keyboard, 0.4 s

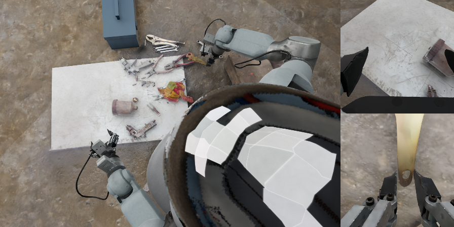R 232 1165 500, -10 99 -3, 41 7 91, 20. L -337 957 50, -51 59 62, 76 -2 65, 92. Camera 1219, 0 99 16, 100 0 0

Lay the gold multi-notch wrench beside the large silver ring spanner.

R> d23 f7 w26 i1 e8 l2 x20
